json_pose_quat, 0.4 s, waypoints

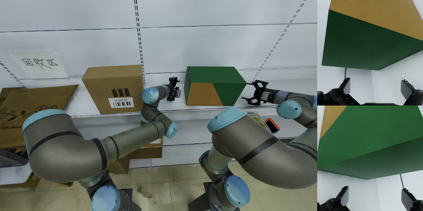R 498 -529 603, 84 38 -39, 47 -14 87, 88. L 555 -97 604, 68 -59 -43, -45 11 -88, 87. Camera -90 67 1123, 69 -4 -72, -7 -100 -1
{"right": {"position": [0.498, -0.529, 0.603], "rotation": [0.218, 0.562, 0.618, 0.505], "gripper": 0.088}, "left": {"position": [0.555, -0.097, 0.604], "rotation": [0.169, -0.430, 0.727, -0.508], "gripper": 0.087}}

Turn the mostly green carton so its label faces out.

{"right": {"position": [0.517, -0.532, 0.605], "rotation": [0.231, 0.537, 0.628, 0.513]}, "left": {"position": [0.571, -0.106, 0.602], "rotation": [0.177, -0.429, 0.716, -0.522]}}
